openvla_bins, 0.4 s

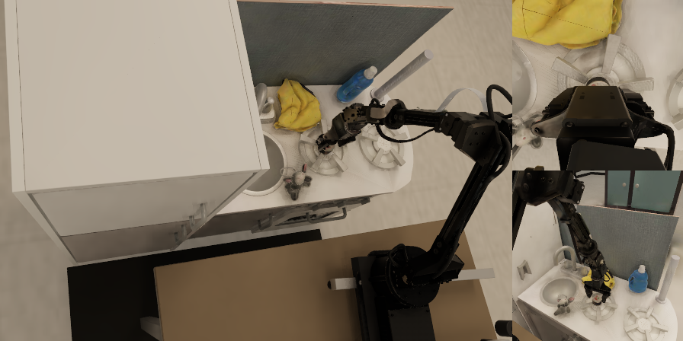R 172 -64 967, -32 30 90, 90 -19 38, 51. Camera 850, 32 -29 -90

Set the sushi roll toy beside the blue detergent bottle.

125 131 135 128 128 128 229
